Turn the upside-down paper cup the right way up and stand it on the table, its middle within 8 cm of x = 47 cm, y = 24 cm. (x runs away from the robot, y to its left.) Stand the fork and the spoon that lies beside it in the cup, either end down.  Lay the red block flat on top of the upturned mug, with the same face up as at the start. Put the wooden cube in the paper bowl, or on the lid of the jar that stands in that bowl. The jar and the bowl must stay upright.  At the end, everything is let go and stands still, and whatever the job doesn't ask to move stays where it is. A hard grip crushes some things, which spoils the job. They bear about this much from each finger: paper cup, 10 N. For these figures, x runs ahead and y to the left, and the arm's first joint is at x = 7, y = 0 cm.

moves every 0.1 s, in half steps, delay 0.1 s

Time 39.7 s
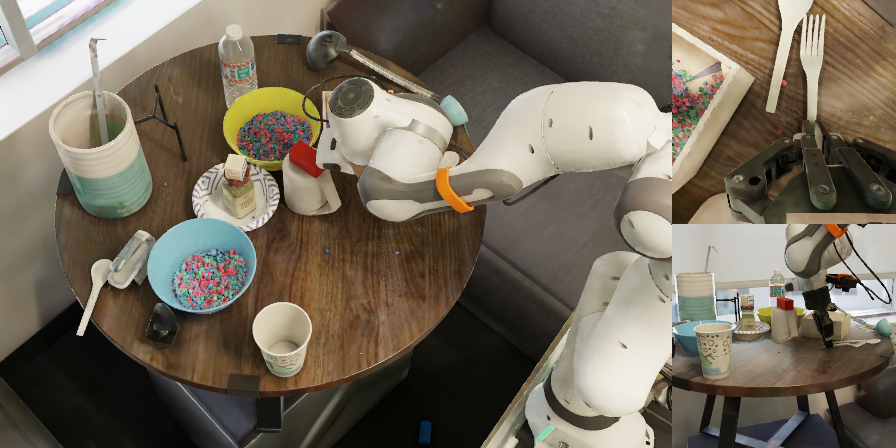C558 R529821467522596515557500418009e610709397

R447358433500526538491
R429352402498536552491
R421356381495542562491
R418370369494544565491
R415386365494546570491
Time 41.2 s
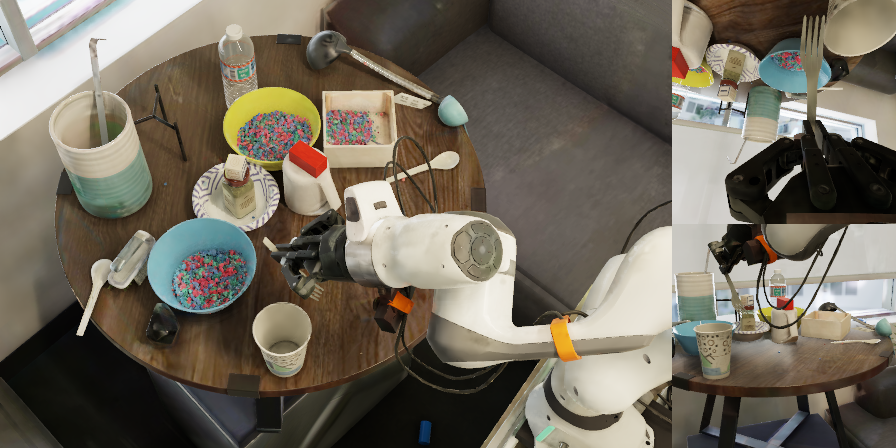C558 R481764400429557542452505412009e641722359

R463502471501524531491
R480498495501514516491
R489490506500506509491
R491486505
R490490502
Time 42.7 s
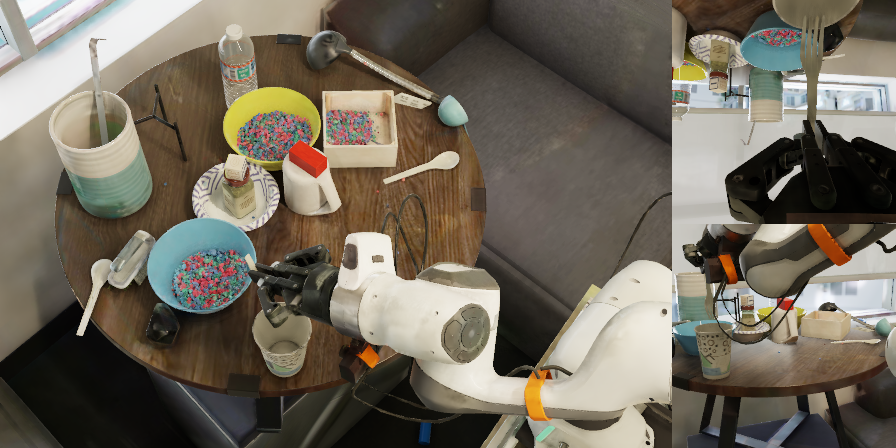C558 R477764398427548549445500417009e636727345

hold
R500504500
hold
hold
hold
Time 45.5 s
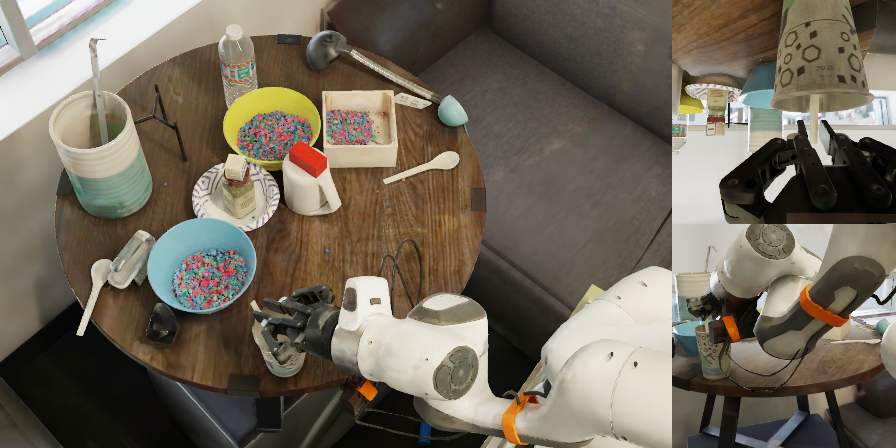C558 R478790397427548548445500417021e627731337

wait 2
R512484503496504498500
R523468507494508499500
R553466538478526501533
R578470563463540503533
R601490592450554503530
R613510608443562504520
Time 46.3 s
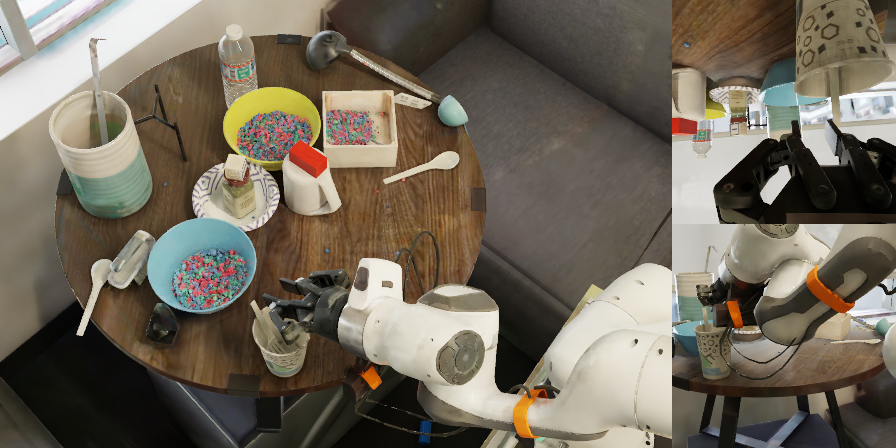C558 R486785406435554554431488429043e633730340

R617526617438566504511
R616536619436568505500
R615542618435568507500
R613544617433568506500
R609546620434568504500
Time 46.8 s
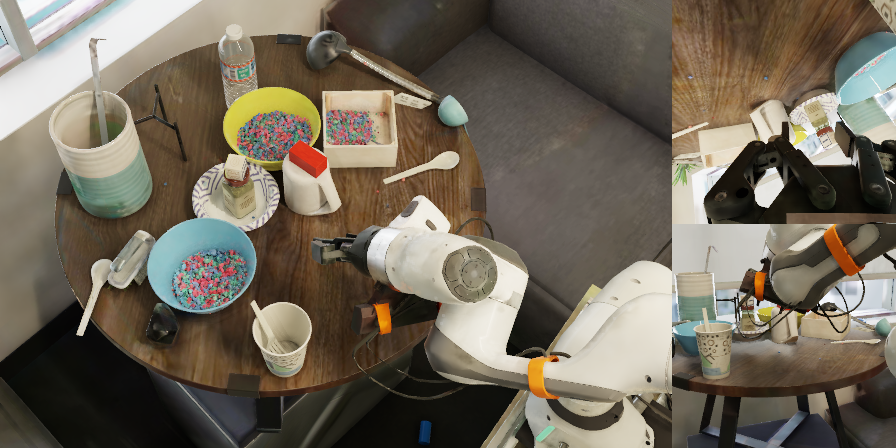C558 R508790430456573553410464475054e638730343

R608546622434568504500
R604548622434568504500
R598550621431568505500
R591550620430568507500
R586552622429568506500
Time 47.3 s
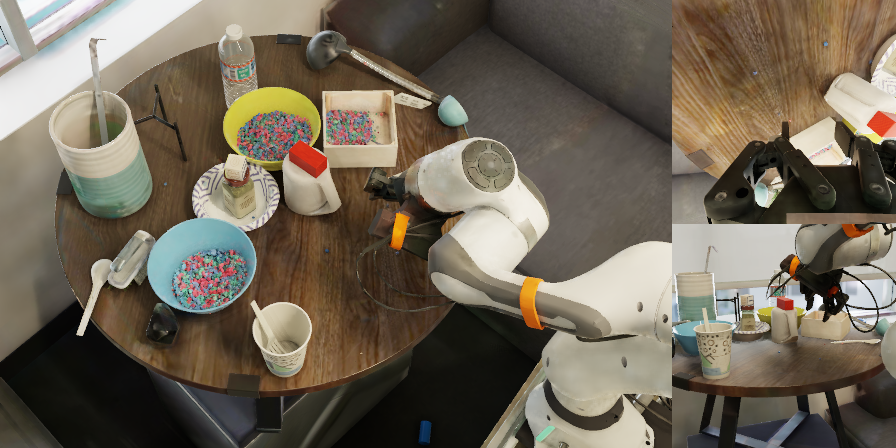C558 R530798454472588538414459532054e631724348

R583552623427568505500
R582554627427566505500
R580554630426566507500
R581556633426568507500
R574554625430562507500
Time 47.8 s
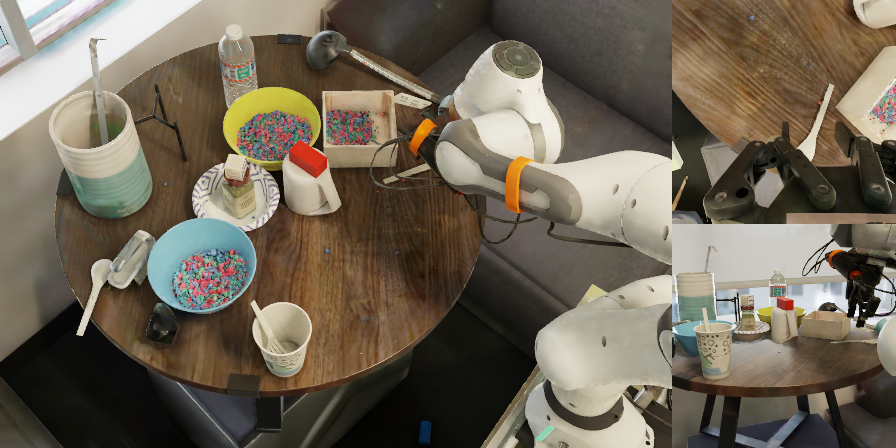C558 R551807478477597509445480581054e616713368

R566552617436556505500
R537540581454536503500
R513526548471520502500
R495514520482508500500
R490502502487504500500
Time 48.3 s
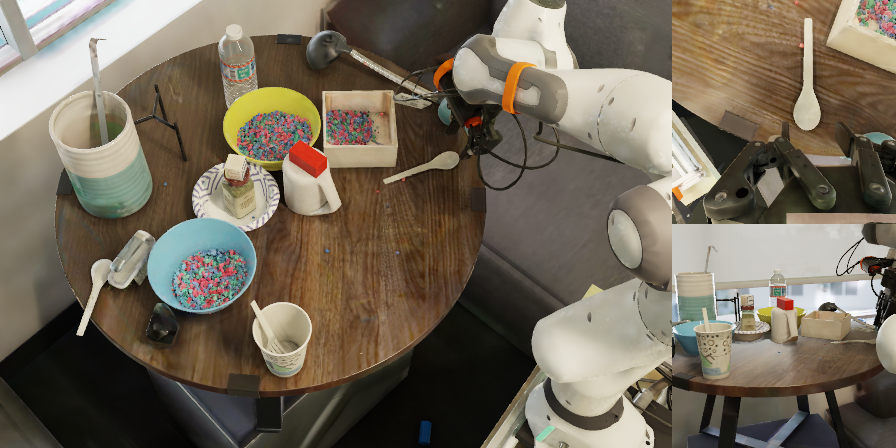C558 R558813492475597494463496593054e609708387

R494498495489502499500
R494498495491500500500
R495502497493500501500
R496504500
R499506502
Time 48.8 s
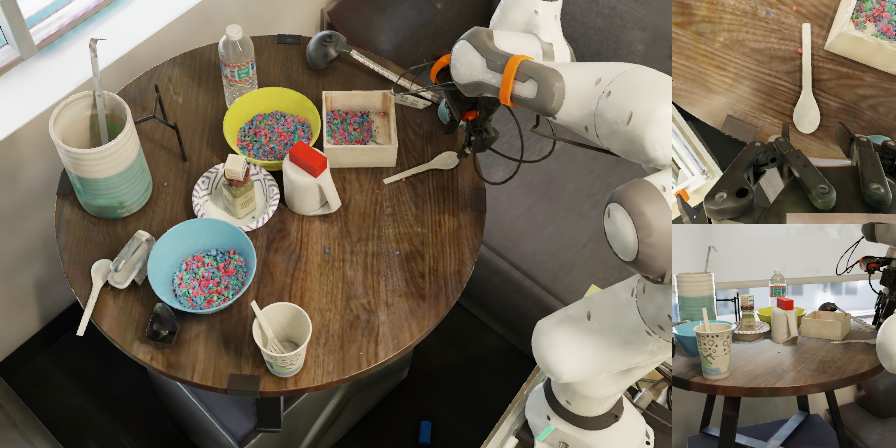C558 R557812491475596491464500593054e608708389

R501504503
hold
hold
hold
hold
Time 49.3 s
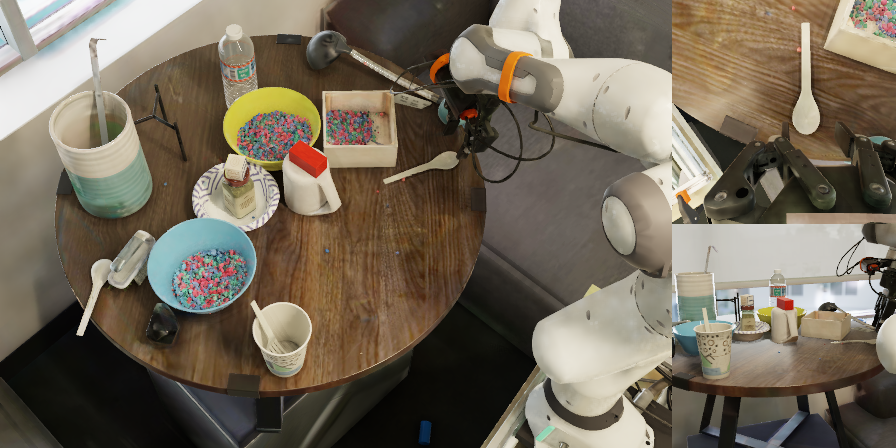C558 R557813491475596490464500593054e608708391

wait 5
R495524496
R490552493
R487568494
R486576496
R491558500
R496538505
R497520505504496500500
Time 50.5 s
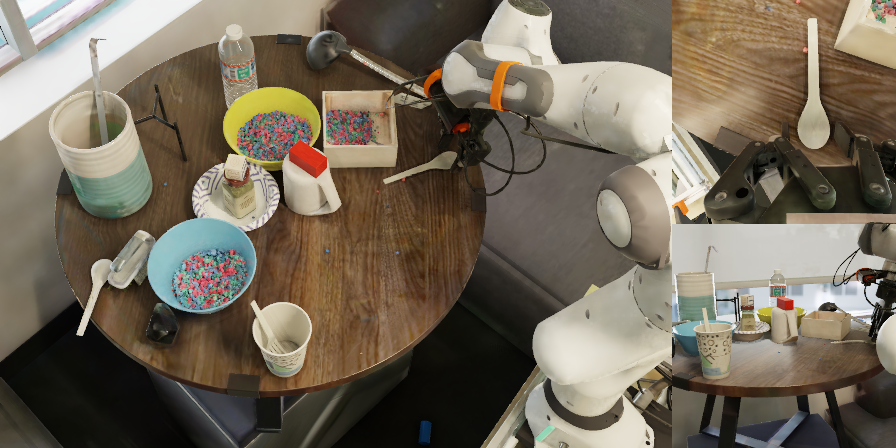C558 R556822489475596488465502593054e607708393

R499510506506496501500
R499508506506496501500
R499508506506498501500
R498508504504498500460
R498506499502498501460
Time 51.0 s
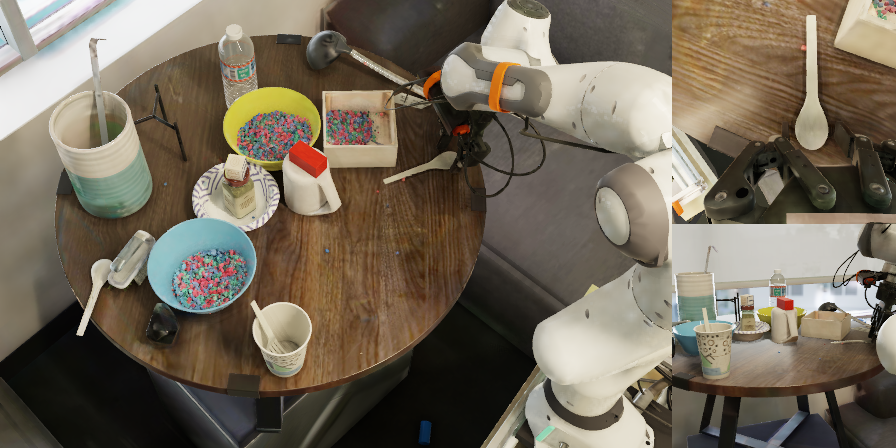C558 R556822490475596490464500593051e606708394

R498504499500498500460
R500502500500500500460
R502502501500500500464
R502502501500500500464
R503502499500500500464
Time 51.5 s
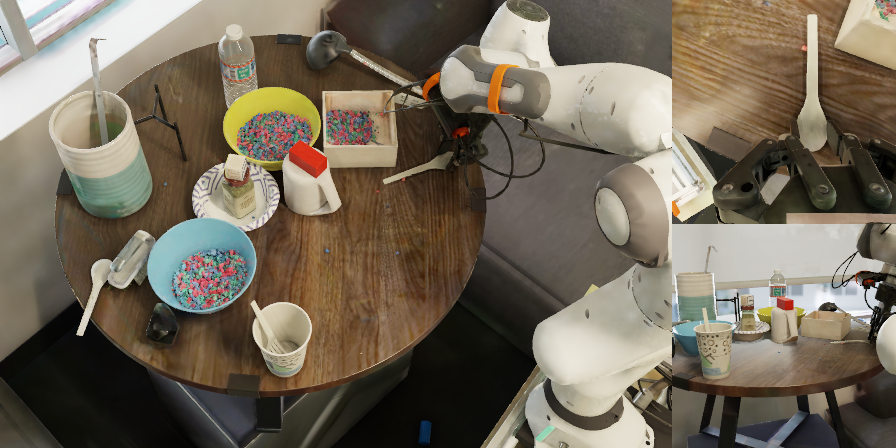C558 R555822490475596490463499593036e607708391

hold
R501466498
R500432496501498498490
R485388475509492495490
R473352454518484491490
R459344423527474484490
R449350397536470479490
R443368378542464476490
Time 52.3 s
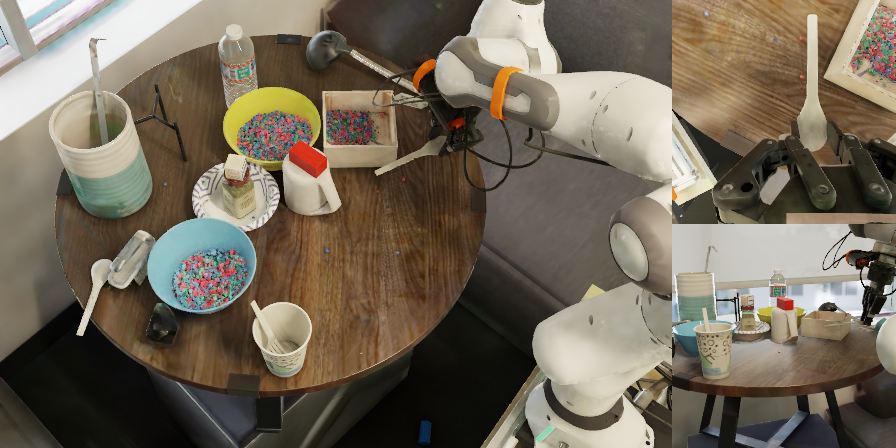C558 R547802484478598499451490586036e610709379

R440388368546462473490
R444404365549462472490
R446412366550462473490
R447418369552460474490
R445420372554460475490
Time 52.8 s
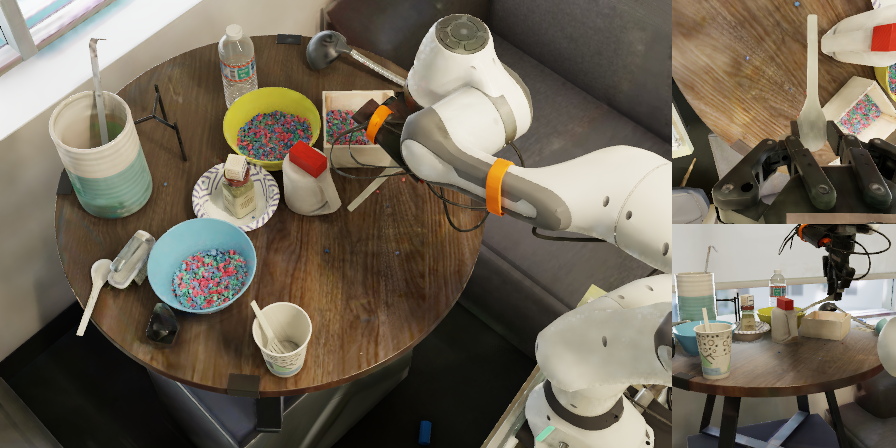C558 R529784460488596524426476562036e618716356

R442424373557458474490
R442426375557458474490
R439428376556458475490
R434426378556458475490
R426422379558458476490
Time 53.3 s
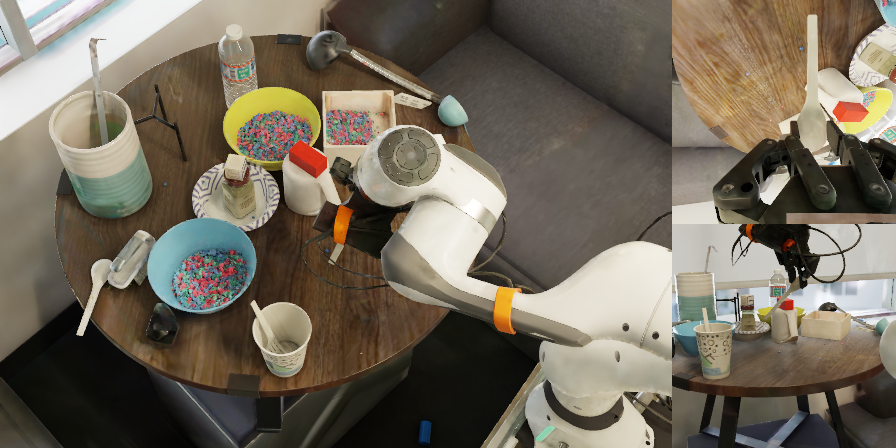C558 R514773434489585552407473525036e626725344

R422420379557458478490
R417424377557456478490
R415426376557454478490
R410432376558452476490
R408438375558452476490
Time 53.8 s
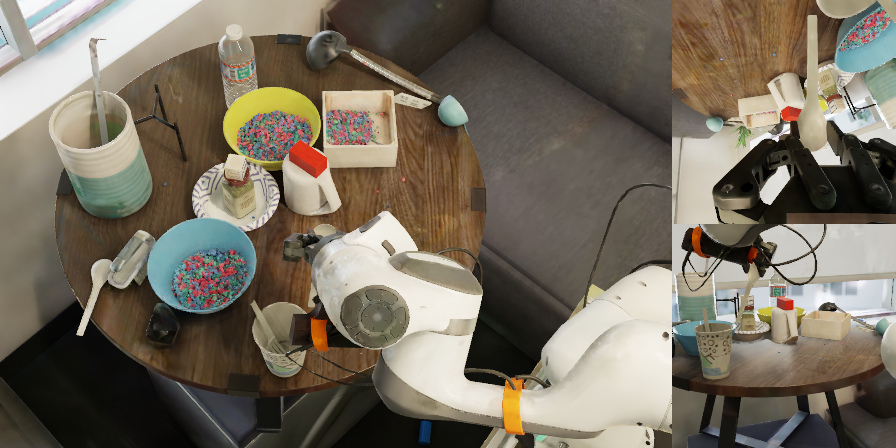C558 R496764407479562575402487483036e628730337

R422460397549460481490
R434480420540468486490
R457482460528480493490
R475474488517490497490
R485466504512496499490
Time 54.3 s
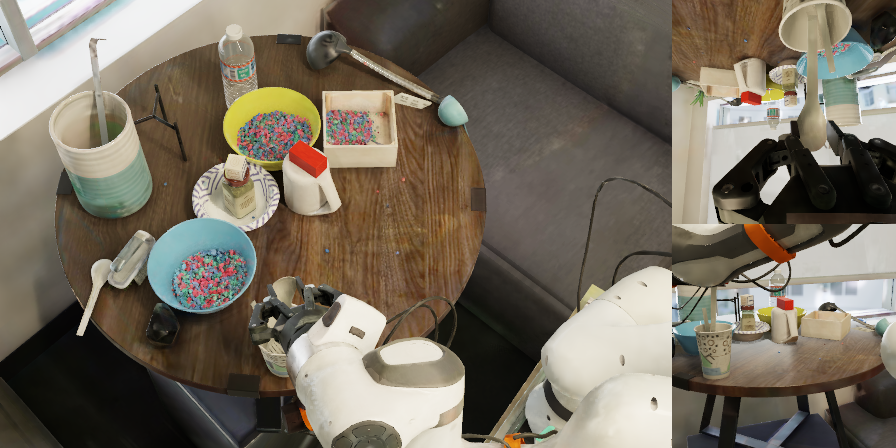C558 R487766393470550581406500465036e627732335

R492464507509498500490
R493464506508500502490
R492466503507500503490
R495470502
R497480501
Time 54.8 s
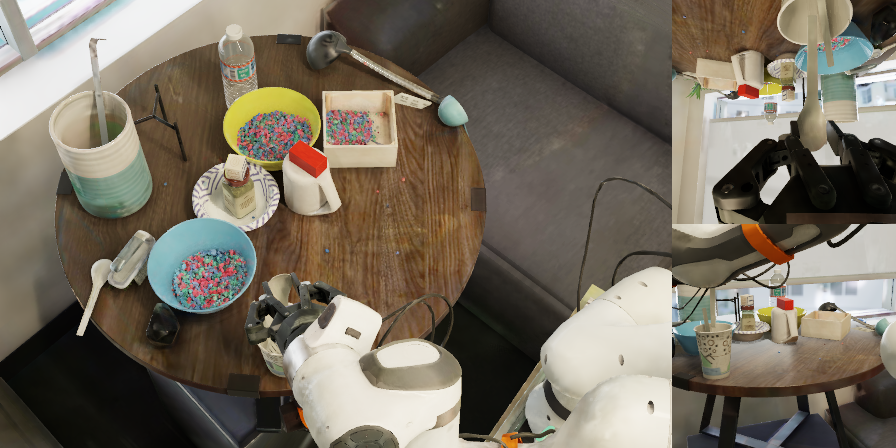C558 R486763394469548582407501464036e626732334

R502488501
R504496502
R504500502
R504502500
R504502500
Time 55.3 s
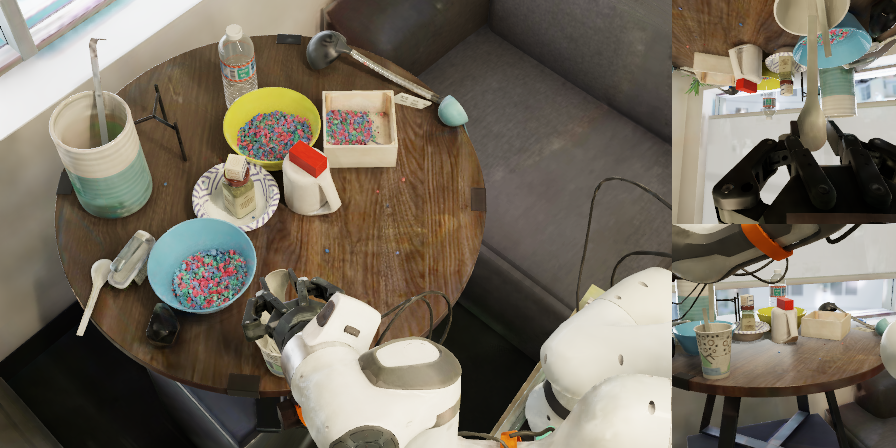C558 R485761394469547583407501465036e626732334

R504502500
hold
hold
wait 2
R502532496
R503564495
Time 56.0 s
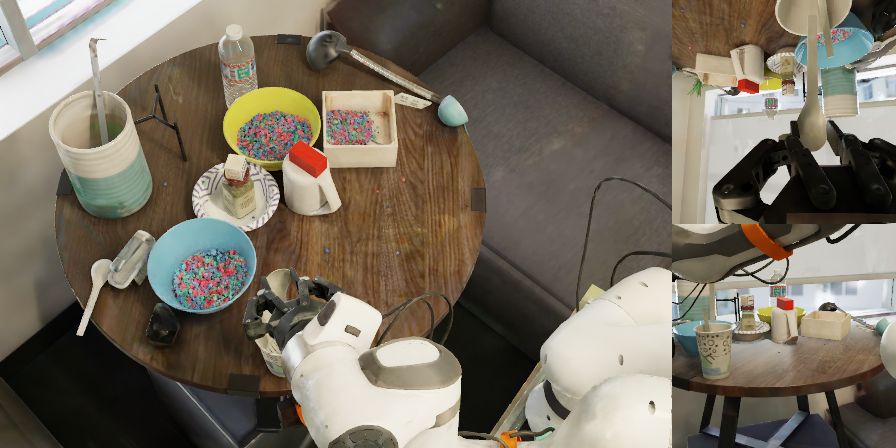C558 R486761394469547583406500465036e626732334

R503604495
R500632496
R498634499
R496626503
R494600508
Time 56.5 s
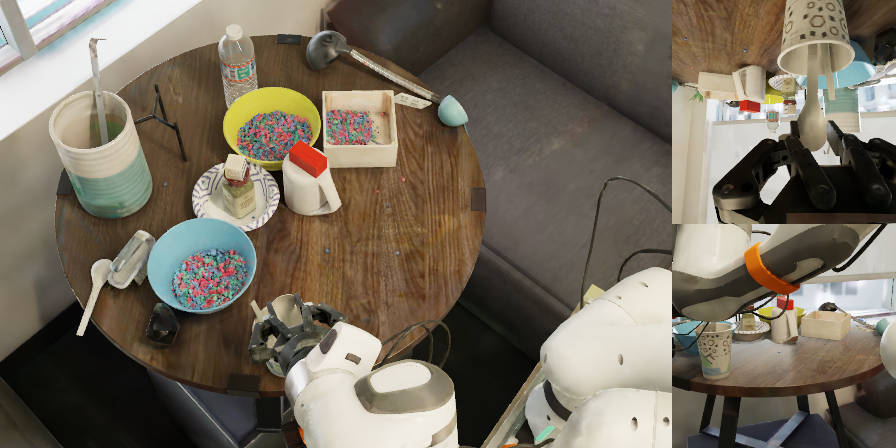C558 R487780392470547583406501466036e625734333

R494578508
R494550508
R494530508
R493518506497498501514
R493514506497498501511
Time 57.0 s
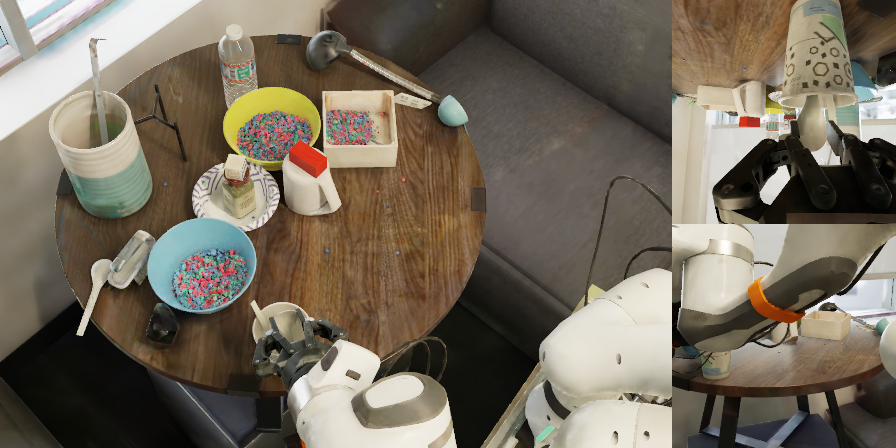C558 R487788393470547583406501466039e623735331

R493514506497498501511
R493514506497498501505
R495514506
R498512504
R501508503
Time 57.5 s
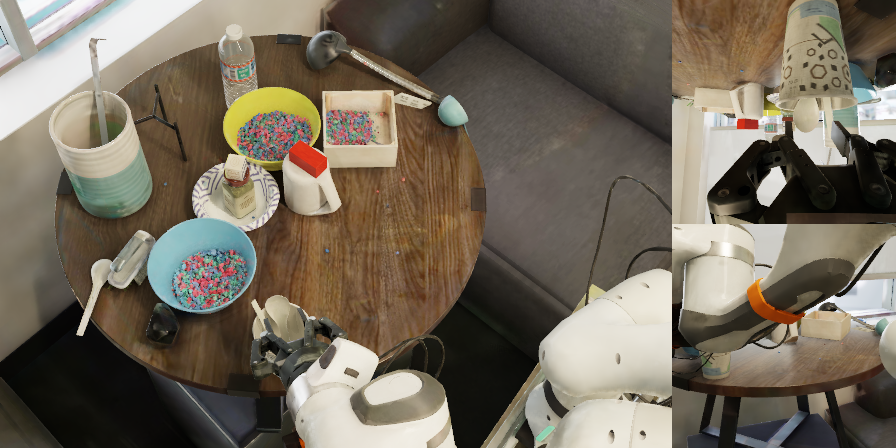C558 R486790394470548583406500465047e623735331

hold
hold
R502494501
R502494501
R502496501
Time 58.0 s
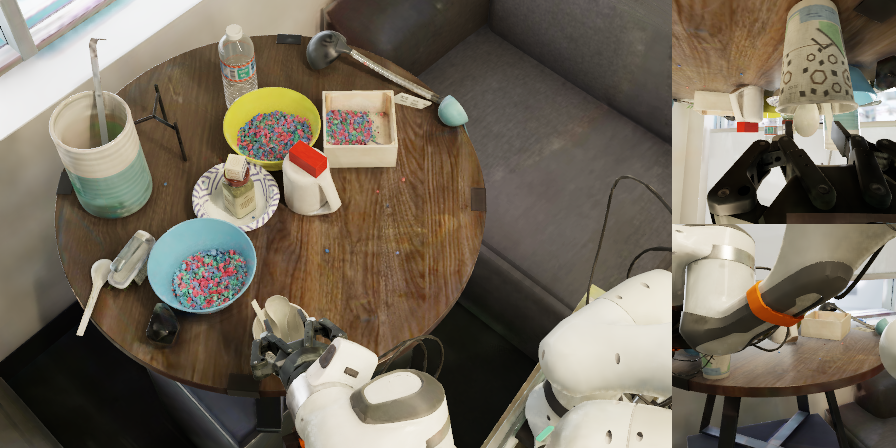C558 R486790394469548582406500465047e623735330

hold
hold
hold
hold
hold
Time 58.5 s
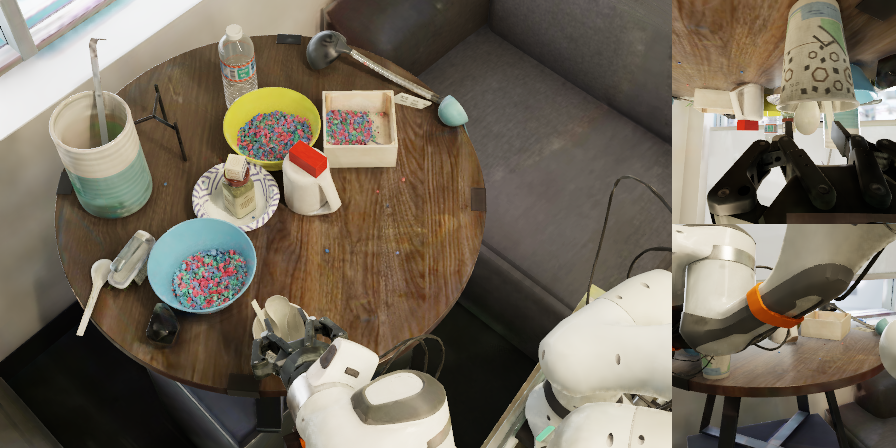C558 R486790393469547583406501465047e624736330

R506486483
R511472468
R515448458
R519428456
R519414465
R516410475
R513436486498504499540
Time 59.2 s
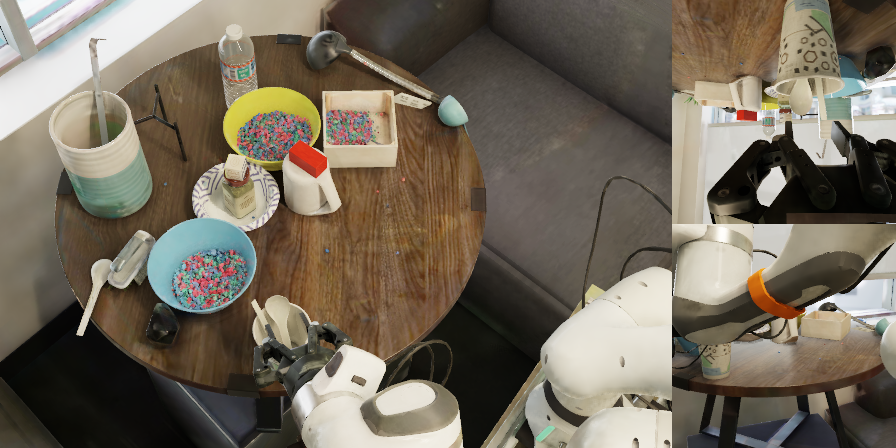C558 R488778387467546582407500463048e628736331

R510462494498504499540
R508482497499504497538
R509490500499504497529
R509490500499504497520
R509490500499504497510
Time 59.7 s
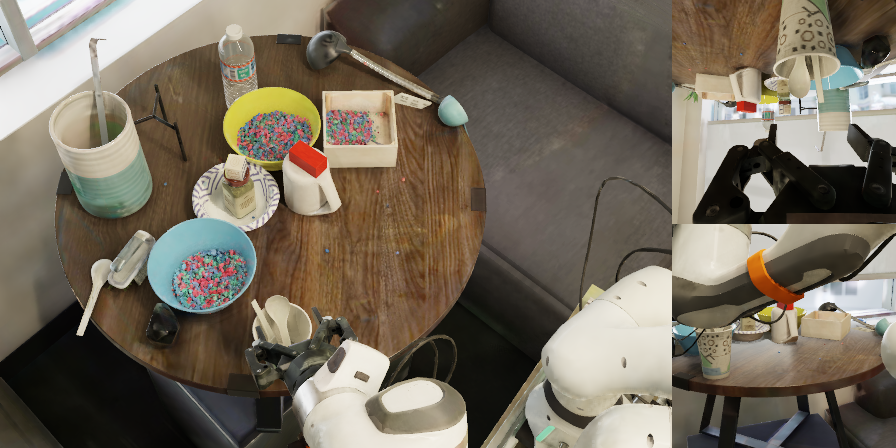C558 R488775386468546583407500464088e629736332

R507492499
R504494497
hold
hold
hold
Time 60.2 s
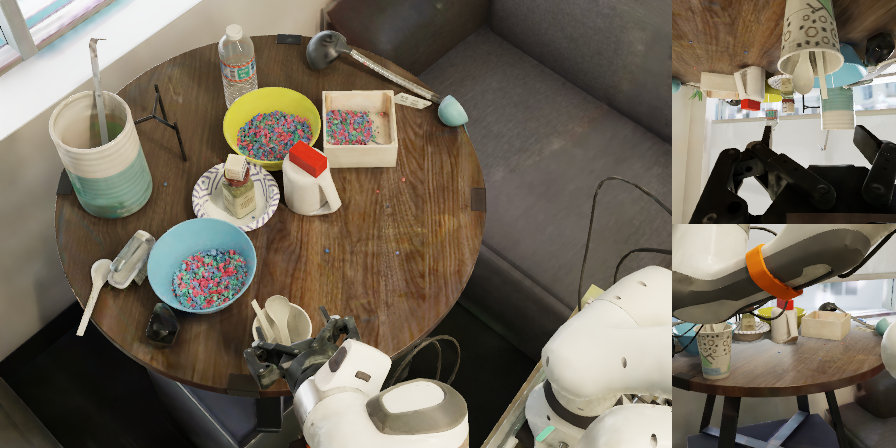C558 R489774386469546583406501465088e629736332

R497504501
R497504501
hold
hold
hold
hold
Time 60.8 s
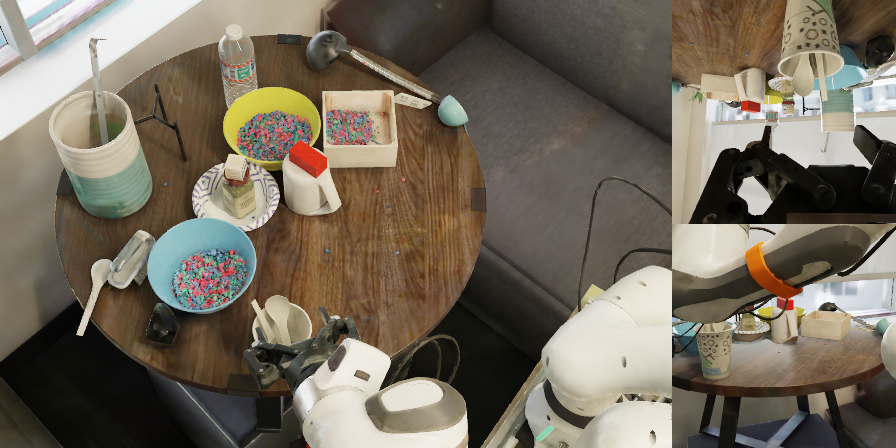C558 R489775386470548583406501465088e629735332

hold
hold
hold
hold
hold
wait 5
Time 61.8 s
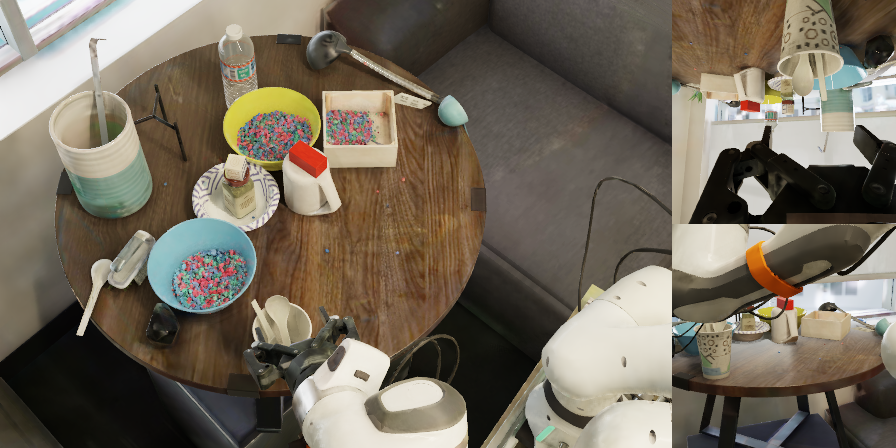C558 R489774386469547583406501465088e629735332

hold
hold
hold
hold
hold
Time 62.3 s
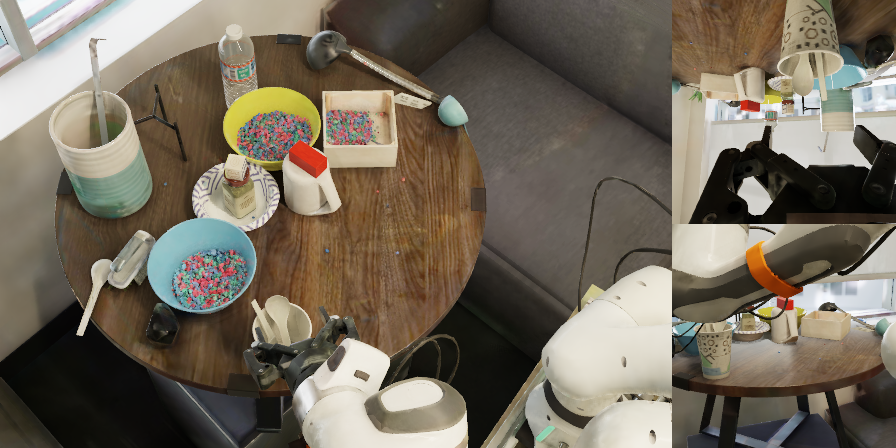C558 R489774386469547583406501465088e629735332

done
